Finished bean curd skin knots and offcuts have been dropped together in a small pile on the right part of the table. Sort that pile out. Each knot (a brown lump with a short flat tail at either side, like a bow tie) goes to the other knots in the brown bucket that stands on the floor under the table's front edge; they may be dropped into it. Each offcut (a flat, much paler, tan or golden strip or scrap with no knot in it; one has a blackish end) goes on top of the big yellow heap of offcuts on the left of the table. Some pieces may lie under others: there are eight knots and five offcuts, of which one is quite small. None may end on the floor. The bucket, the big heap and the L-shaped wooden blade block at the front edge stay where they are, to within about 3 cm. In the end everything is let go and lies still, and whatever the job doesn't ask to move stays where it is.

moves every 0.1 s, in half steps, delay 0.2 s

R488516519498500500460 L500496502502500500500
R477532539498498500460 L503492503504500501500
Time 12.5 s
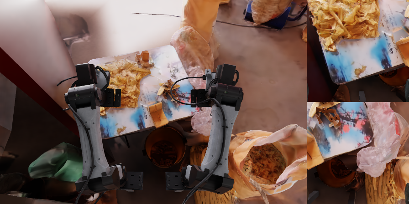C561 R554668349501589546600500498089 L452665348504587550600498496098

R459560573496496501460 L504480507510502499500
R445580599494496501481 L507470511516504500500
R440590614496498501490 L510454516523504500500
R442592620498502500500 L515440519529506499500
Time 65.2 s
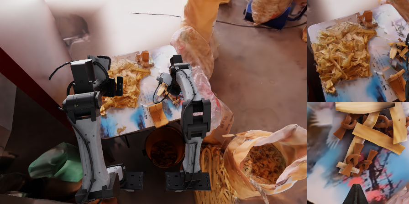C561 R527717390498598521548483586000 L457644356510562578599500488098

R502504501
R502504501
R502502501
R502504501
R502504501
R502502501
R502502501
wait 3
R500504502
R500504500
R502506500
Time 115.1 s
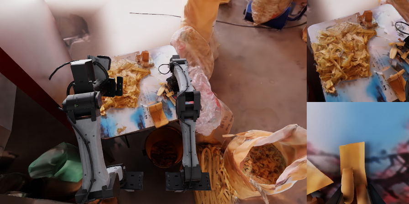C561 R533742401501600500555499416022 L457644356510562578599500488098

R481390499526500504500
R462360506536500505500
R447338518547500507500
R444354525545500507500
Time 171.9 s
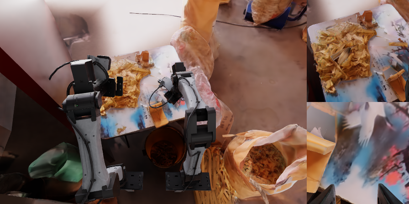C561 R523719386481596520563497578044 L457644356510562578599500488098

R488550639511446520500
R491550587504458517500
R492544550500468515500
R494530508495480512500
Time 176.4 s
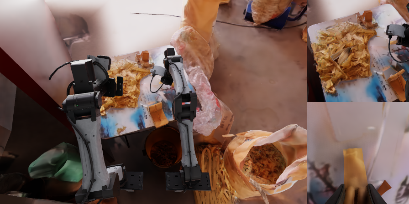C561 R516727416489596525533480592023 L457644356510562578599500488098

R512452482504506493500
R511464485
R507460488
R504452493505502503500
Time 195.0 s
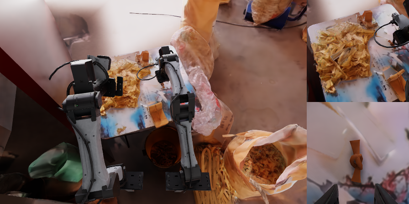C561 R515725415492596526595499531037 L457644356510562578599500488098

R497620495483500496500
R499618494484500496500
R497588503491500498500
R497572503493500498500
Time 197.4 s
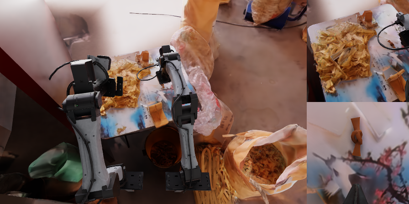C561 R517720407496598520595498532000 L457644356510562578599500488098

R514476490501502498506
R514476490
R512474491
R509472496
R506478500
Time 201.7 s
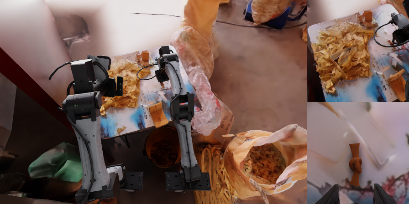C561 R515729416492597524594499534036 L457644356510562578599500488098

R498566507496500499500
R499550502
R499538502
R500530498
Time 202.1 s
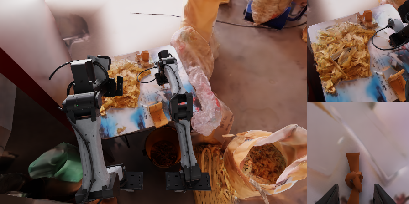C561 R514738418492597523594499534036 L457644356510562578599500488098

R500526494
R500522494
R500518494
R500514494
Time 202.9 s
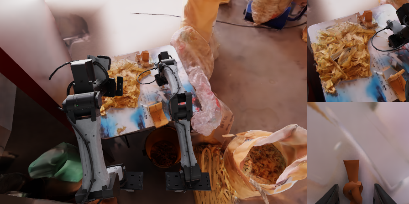C561 R514741418492597523594499534036 L457644356510562578599500488098

R501508496
R499506496
R499506496
R497504497
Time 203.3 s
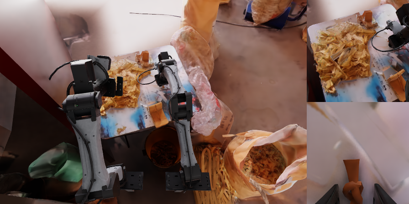C561 R514741418492597523594499534036 L457644356510562578599500488098

R495500497
R495500497498500499495
R495500497498500499495
R495500495498500499493
R495500495498500499493
R495500495498500499493
R495500495498500499493
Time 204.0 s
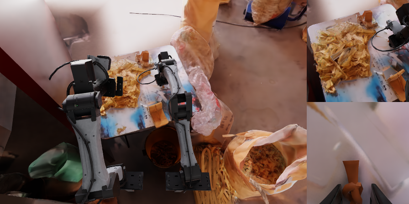C561 R514741418492597523594499534027 L457644356510562578599500488098

R495500495498500499493
R497500495498500499493
R497500497500500500493
R500500498500502500493
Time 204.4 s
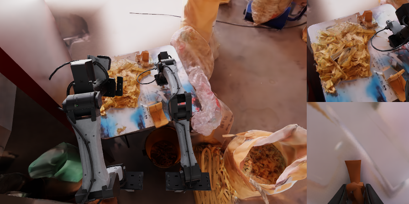C561 R514741418493597522594499534018 L457644356510562578599500488098

R500500498500502500495
R501500498500502500495
R501500498500502500506
hold
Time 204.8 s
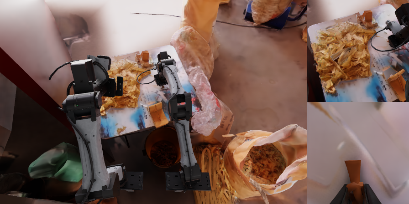C561 R514741418493597522594499534017 L457644356510562578599500488098

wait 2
R503478495
R503456495504502499500
R510420483503502497500
R513384472505502495500
R523358453503502495500
R529340445507502494500
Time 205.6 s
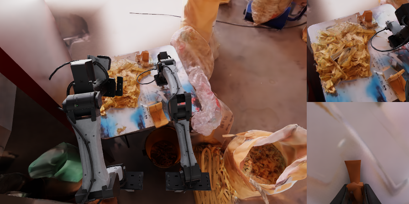C561 R514740415494598518594500535017 L457644356510562578599500488098

R530358449509502496500
R529394453507502496500
R524438473505502497500
R519466487
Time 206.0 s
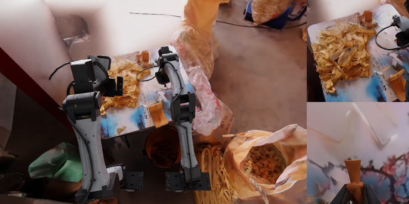C561 R516721407496598519594497534017 L457644356510562578599500488098

R516472498506502499500
R515470500508502500500
R513468503508502500500
R514464505510502499500
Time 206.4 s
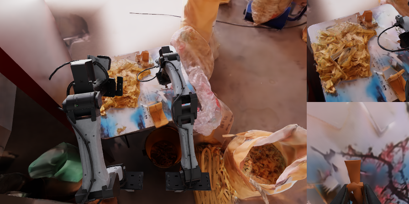C561 R517722404497599516594497534017 L457644356510562578599500488098

R508458508513500501500
R506464509511500501500
R506480507506500500500
R505500505
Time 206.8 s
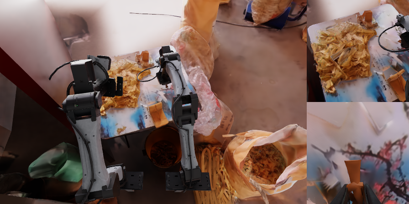C561 R517717405497598521594496534017 L457644356510562578599500488098

R505510503
R500510502
R500510502
R499510502
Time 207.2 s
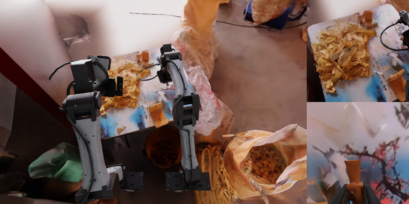C561 R518716405497598522594496534017 L457644356510562578599500488098

R499510502
R499510502
R500510500
R500510500
R500510500
R500510500
R500506500
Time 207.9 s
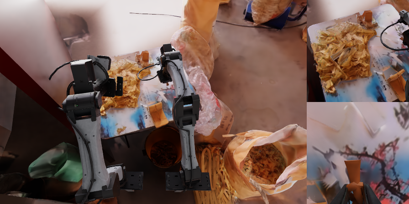C561 R518716405497598522594496534017 L457644356510562578599500488098

hold
R500496500
R500496500
hold
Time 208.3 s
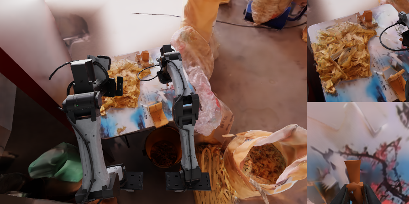C561 R518717405497598521594496534017 L457644356510562578599500488098

hold
R501492471
R505490445498500500500
R507480397496500501500
R506454377502500501500
R505446365509500504500
R502454363509502504500
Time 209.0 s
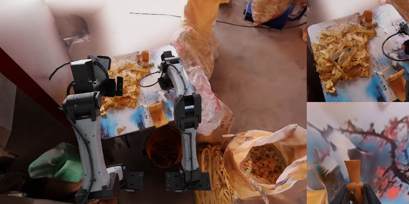C561 R521721390499599512594497534017 L457644356510562578599500488098

R497476360507502504500
R497494358503502503500
R498506354500502502500
R500508355500502502500
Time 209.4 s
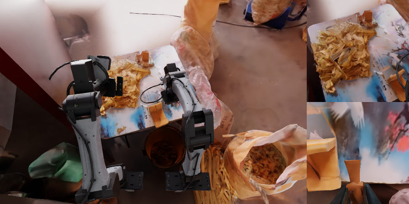C561 R523716366498599513594497535017 L457644356510562578599500488098

R500512364500502502500
R502516371499504502500
R500516405
R499514430
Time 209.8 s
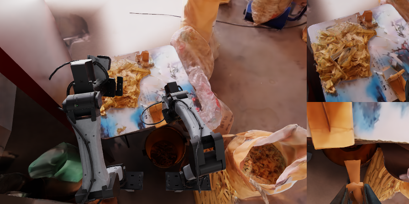C561 R524718343498599511594498535017 L457644356510562578599500488098

R496510462498504500518
R496508476498502500518
R496504484500502500512
R497504486
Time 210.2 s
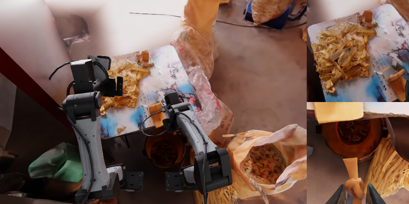C561 R524719336497599511594499535033 L457644356510562578599500488098

R498504486
R498504486
R499502488
R498500492
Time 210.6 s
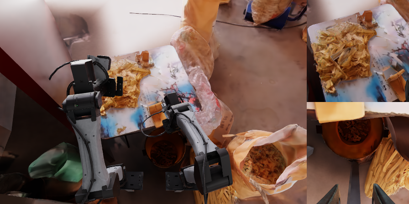C561 R524720335497599511594499534034 L457644356510562578599500488098

hold
hold
hold
hold
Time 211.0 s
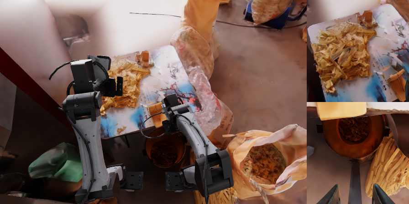C561 R524720334497599511594499534034 L457644356510562578599500488098

hold
hold
hold
hold
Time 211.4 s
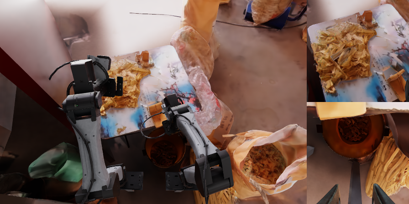C561 R524720334497599511594499534034 L457644356510562578599500488098

hold
hold
hold
hold
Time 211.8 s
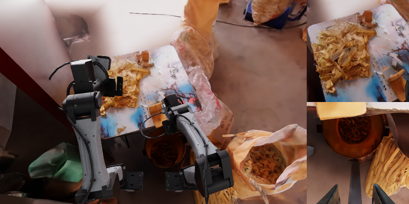C561 R524720334497599511594499534034 L457644356510562578599500488098

hold
hold
hold
hold
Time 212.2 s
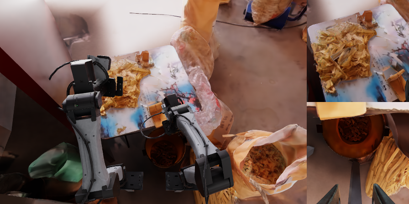C561 R524720334497599511594499534034 L457644356510562578599500488098

done
